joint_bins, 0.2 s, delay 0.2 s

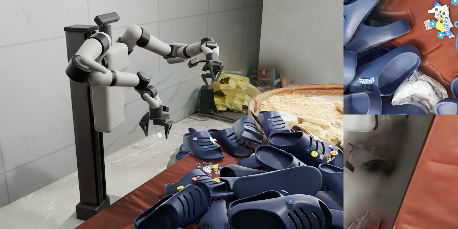R joints -54 72 -73 -142 -5 58 -58, 306 -161 162, 0 3 -100, 100 3 0, 90. L joints -44 42 -25 -112 -11 -18 -78, 496 31 362, 20 -56 -81, -46 67 -58, 89. Camera 934 -1642 844, -33 88 -34, 94 35 0

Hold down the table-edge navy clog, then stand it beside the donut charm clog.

128 128 128 128 128 128 128 253 108 122 96 134 123 139 128 252
